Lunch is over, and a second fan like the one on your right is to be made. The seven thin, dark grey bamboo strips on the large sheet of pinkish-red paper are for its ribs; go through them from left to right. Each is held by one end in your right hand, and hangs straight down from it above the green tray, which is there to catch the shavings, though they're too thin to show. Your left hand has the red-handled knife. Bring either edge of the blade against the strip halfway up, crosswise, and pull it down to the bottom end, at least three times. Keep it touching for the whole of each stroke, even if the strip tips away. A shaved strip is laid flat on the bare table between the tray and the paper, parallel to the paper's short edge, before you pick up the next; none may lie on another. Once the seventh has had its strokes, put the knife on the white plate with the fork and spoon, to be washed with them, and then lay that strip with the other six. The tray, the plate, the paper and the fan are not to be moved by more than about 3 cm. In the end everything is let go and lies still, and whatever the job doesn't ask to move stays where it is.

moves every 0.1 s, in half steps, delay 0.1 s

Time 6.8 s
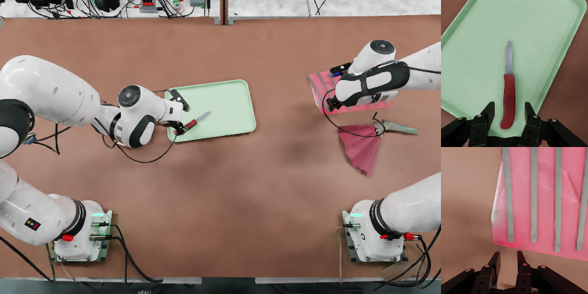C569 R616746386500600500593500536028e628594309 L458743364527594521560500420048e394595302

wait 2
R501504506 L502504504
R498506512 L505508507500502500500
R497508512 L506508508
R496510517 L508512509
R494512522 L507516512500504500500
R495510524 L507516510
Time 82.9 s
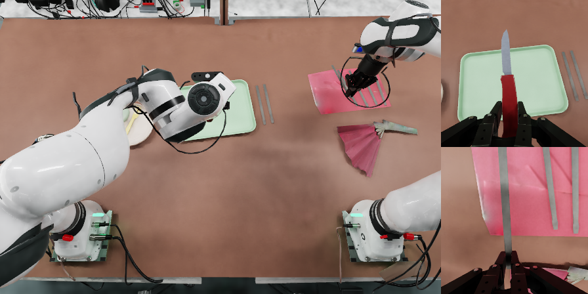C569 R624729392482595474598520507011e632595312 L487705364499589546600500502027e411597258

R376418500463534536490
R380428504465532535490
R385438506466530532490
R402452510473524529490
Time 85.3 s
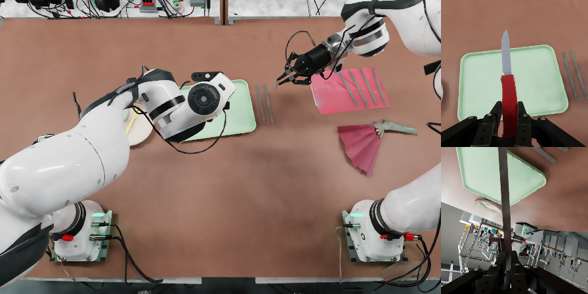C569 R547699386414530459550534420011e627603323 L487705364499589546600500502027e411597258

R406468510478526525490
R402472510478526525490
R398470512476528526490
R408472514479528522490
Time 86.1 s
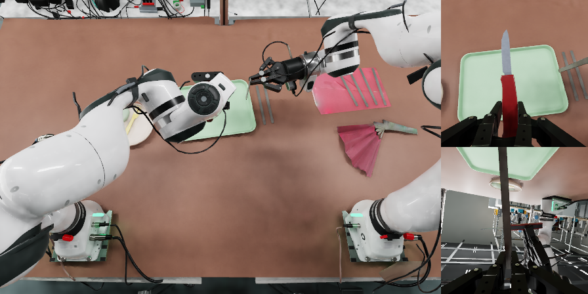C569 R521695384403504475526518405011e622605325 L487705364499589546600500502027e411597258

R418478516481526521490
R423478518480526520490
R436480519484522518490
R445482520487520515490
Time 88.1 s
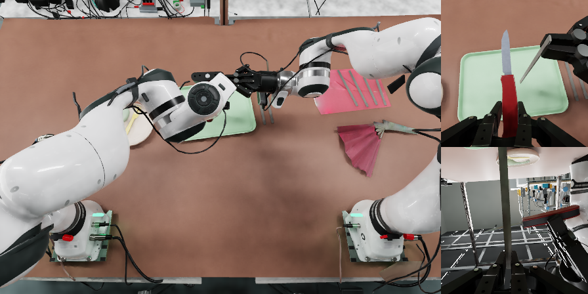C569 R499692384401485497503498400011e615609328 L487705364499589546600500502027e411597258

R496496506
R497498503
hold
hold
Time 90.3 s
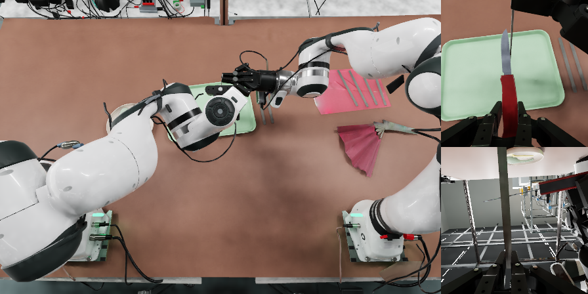C569 R498691386401484498502499400012e615609328 L496720361499590543600500501027e422604262

L513574516506498499490
L513574516506498499490
L514576518506498499490
L514576518506498499490
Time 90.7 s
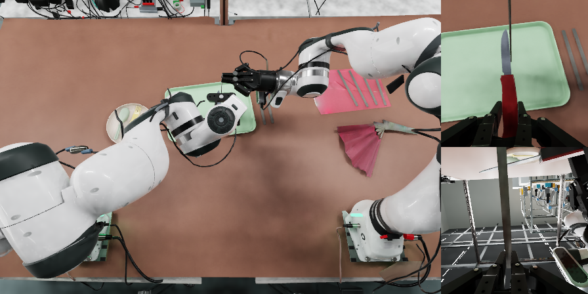C569 R498691386401484498502499400011e615609328 L497730361499590543600500501027e427609262

L514578518506498499490
L512576519506498499490
L512574517
L483556516
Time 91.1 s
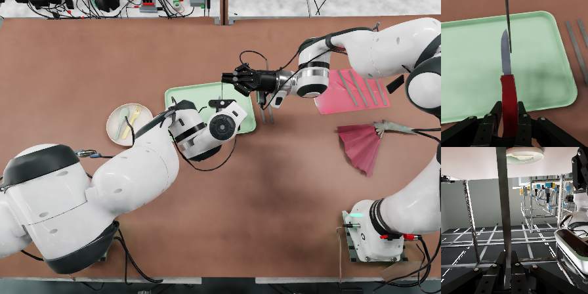C569 R498691385401484498502499400011e615609328 L498740361500590543600500501027e432613264

L458540514
L451484513
L449434509
L465384504
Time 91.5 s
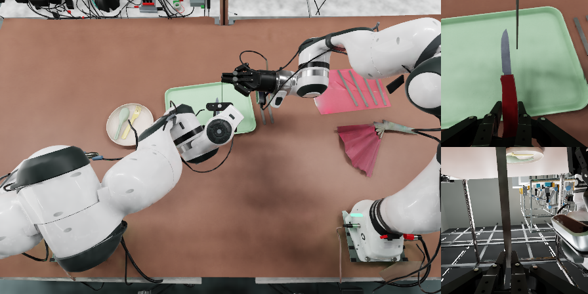C569 R498691385401484498502499400011e615609328 L495744363499589546600500501027e433615263

L476350491
L489340479
L496340476494502501490
L506374480494500501490
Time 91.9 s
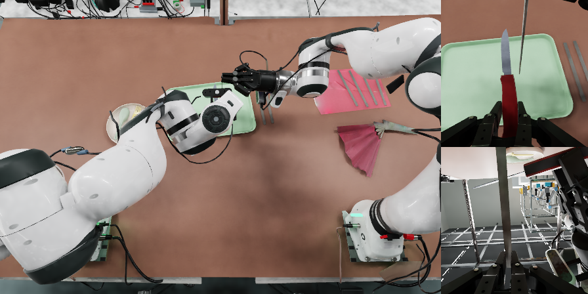C569 R498691385401484498502499400011e615609328 L494722365500588548600500502027e425607260

L517406484
L523460492
L525500498
L524532500
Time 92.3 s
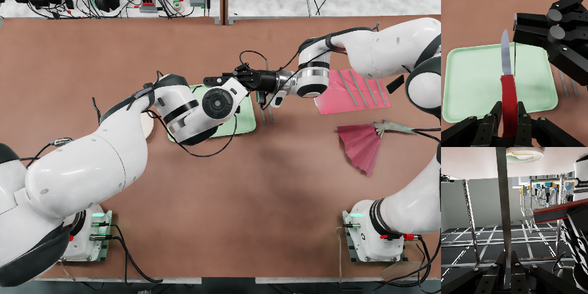C569 R498691385401484498502499400011e615609328 L497709362501590545600498501027e417601260

L526550504
L523562512
L522568516505496502490
L524572516507496501490
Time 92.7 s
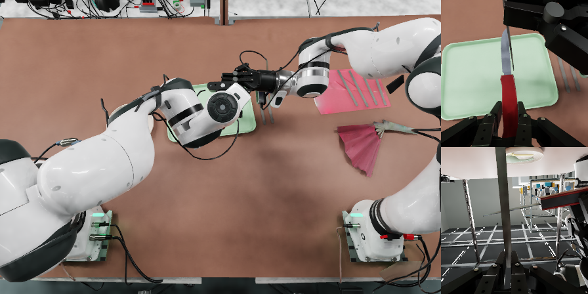C569 R498691385401484498502499400011e615609328 L499715361500590543600500500027e420603262

L524574516507498501490
L524574516508498499490
L525576517508498499490
L525576517506496499490
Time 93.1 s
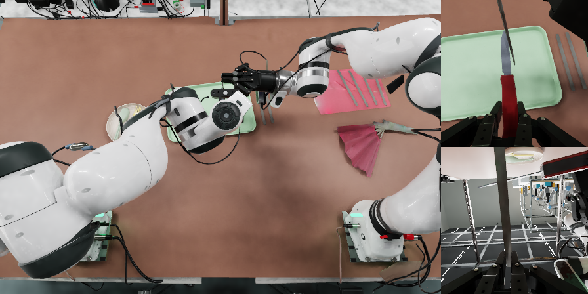C569 R498691385401484498502499400011e615609328 L500725361499590543600501500027e426608262

L525576517506496499490
L525576517506496499490
L525578517506496499490
L522576516506496498490
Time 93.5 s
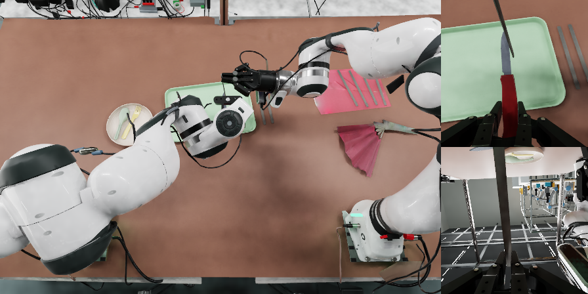C569 R498691385401484498502499400011e615609328 L502734361499590543600501500027e431613263

L520576515506496498490
L489558516506496498490
L461542515504496498490
L447486512
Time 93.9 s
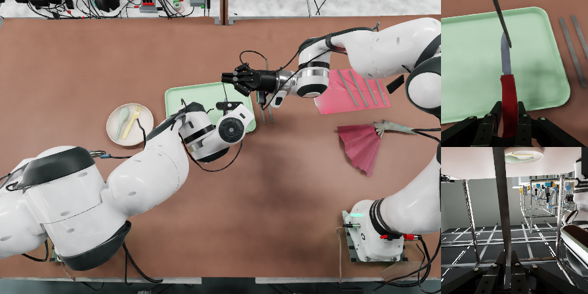C569 R498691385401484498502499400011e615609328 L503743361499590544600501500027e435618264

L442436508
L451386502
L458352490
L466340478
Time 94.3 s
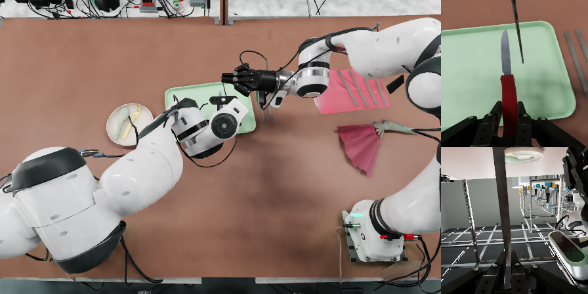C569 R498691385401484498502499400011e615609328 L499735366499588547600500502027e432614263

L474342474
L490376476
L502412480
L513466485
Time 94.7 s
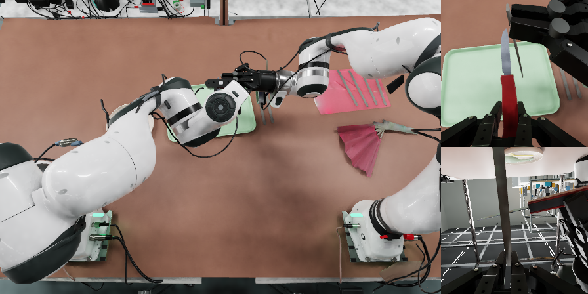C569 R498691385401484498502499400011e615609328 L497712364500589546600499502027e420603261

L522504495
L528532499
L532550503504498505490
L531560511506496504490
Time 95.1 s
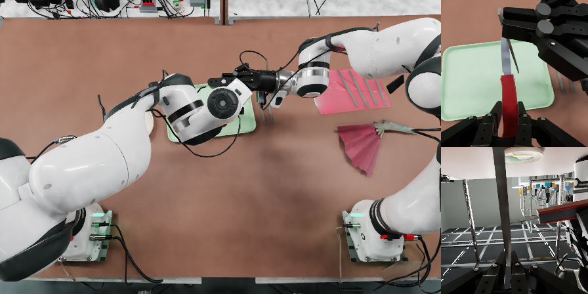C569 R498691385401484498502499400011e615609328 L500711361501590543600499500027e419602262

L531568515507496501490
L533572516507496501490
L533576516507496501490
L533576516506496499490
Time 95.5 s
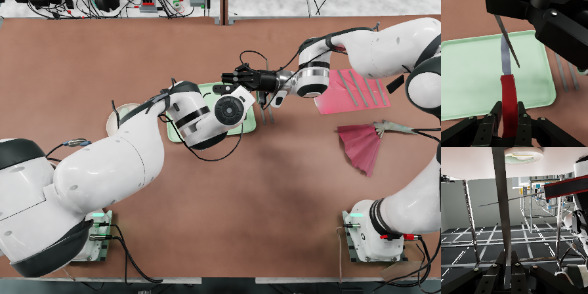C569 R499691385401484498502500400011e615609328 L502719361499590543600500500027e424606263

L533576516506496499490
L533576516508498499490
L533576516506498499490
L533576516506496499490
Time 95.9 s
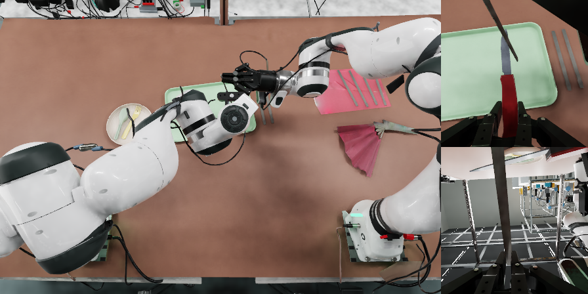C569 R499691385401484498502500400011e615609328 L505729361499590543600501500027e430611264

L533576516506496498490
L531574517506496498490
L529574516506496498490
L496558517506496498490
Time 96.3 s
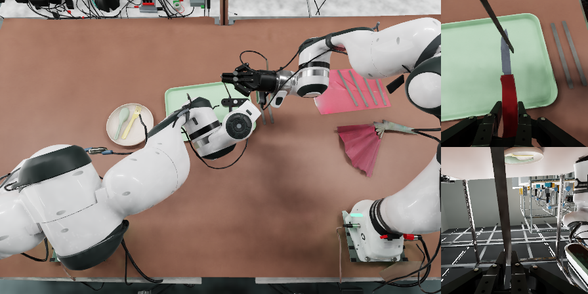C569 R499691385401484498502500400011e615609328 L509738361499590544600501500027e435617265

L467544514504496498490
L441492515
L423446514
L417404510
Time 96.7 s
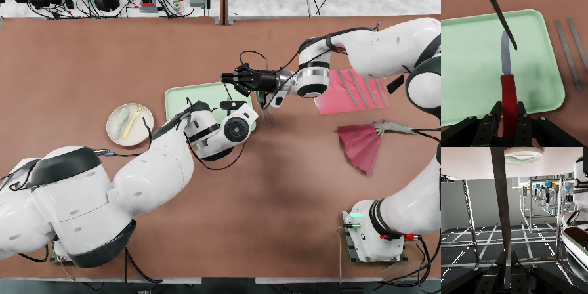C569 R498691385401484498502500400011e615609328 L506742364499589545600501501027e436619265

L414376498
L417368484
L419370474494502501490
L426374471493502503490
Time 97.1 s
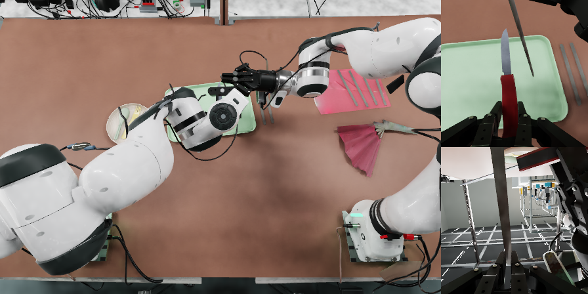C569 R498691385401484498502500400011e615609328 L497724368499588548600499503027e427609263

L433376470494502502490
L451418473494502501490
L469458474
L482494479
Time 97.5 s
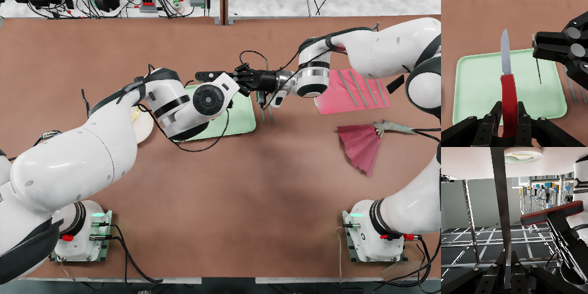C569 R498691385401484498502500400011e615609328 L489706366499588547600500502027e413598261

L487504486
L492502492
L495498493
L498496494
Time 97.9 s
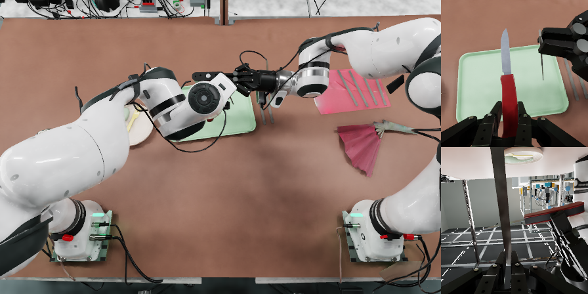C569 R498691385401484498502500400011e615609328 L488706365499589545600500501027e411597261

L498496496
hold
hold
hold
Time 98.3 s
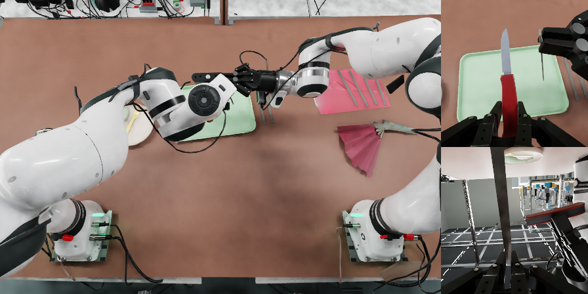C569 R498691385401484498502500400011e615609328 L488706364499589546600500501027e410596261

hold
hold
hold
hold
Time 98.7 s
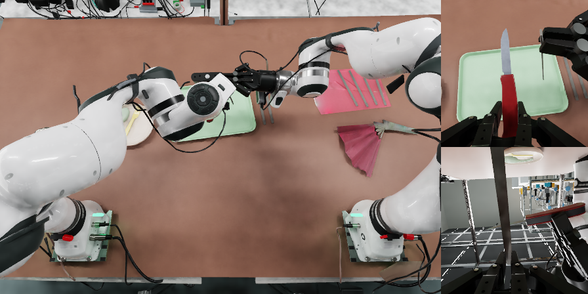C569 R498691385401484498502500400011e615609328 L487706364500589545600500502027e409596262

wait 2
R513502501505494496490
R527502497509488492490
R552506495519478483490
R574508499525470478490
